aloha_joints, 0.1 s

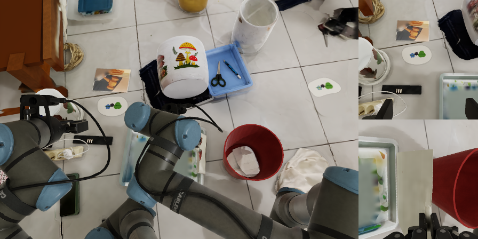R joints -25 -97 -88 -113 80 69, 341 -17 289, -1 -50 -86, -3 -86 50, 9. L joints -46 -55 -109 -86 73 41, 373 369 432, 47 0 -89, -1 -100 0, 88. Camera 147 4 1117, 33 4 -94, 2 -100 -4
[-0.796, -0.954, -1.908, -1.503, 1.268, 0.719, 1.00, -0.445, -1.692, -1.539, -1.964, 1.392, 1.206, 0.10]

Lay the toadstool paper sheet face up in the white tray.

[-0.796, -0.954, -1.908, -1.503, 1.268, 0.719, 1.00, -0.412, -1.798, -1.477, -1.921, 1.410, 1.235, 0.00]
